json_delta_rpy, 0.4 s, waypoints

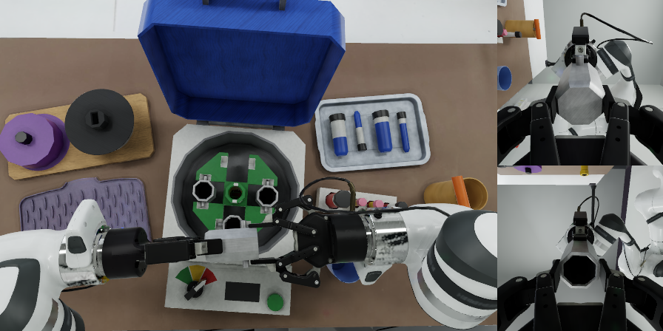R 402 -12 344, -6 100 -1, -100 -6 0, 51. L 399 48 344, 7 -100 0, 1 0 100, 49. Camera 444 9 851, 16 -2 -99, 0 -100 2

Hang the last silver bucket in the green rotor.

{"right": {"position": {"x": -0.7, "y": -2.6, "z": 1.1}, "rotation": {"roll": 0.0, "pitch": -0.1, "yaw": 0.3}, "grip": 0.09}, "left": {"position": {"x": 0.1, "y": -0.1, "z": 0.3}, "rotation": {"roll": -0.1, "pitch": 0.0, "yaw": -0.1}, "grip": 0.10}}
